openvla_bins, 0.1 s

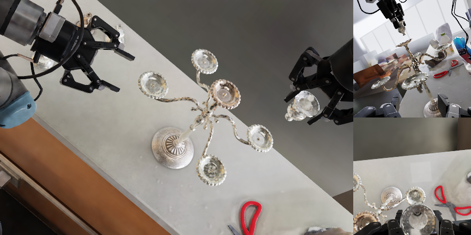R 218 -18 709, -36 42 83, 70 71 -6, 50. L -104 -85 786, 82 42 39, -41 91 -12, 63. Camera 847, 36 -42 -83

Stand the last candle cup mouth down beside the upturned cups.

128 128 128 128 128 128 30 126 126 122 151 137 129 181
